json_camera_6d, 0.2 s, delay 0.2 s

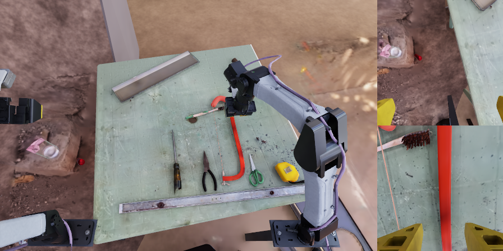R 185 -45 820, 0 36 93, 100 -8 3, 37. L -458 -37 559, -1 1 100, 100 2 1, 94. Camera 782, 0 -49 -87
{"right": {"position": [0.185, -0.045, 0.820], "rotation": [-0.085, -0.931, 0.356, 0.996, -0.078, 0.034], "gripper": 0.037}, "left": {"position": [-0.458, -0.037, 0.559], "rotation": [0.016, -1.000, 0.010, 1.000, 0.016, 0.007], "gripper": 0.094}}

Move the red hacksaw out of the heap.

{"right": {"position": [0.186, -0.047, 0.824], "rotation": [-0.099, -0.924, 0.370, 0.995, -0.085, 0.054], "gripper": 0.038}, "left": {"position": [-0.458, -0.037, 0.558], "rotation": [0.016, -1.000, 0.008, 1.000, 0.016, 0.007], "gripper": 0.094}}
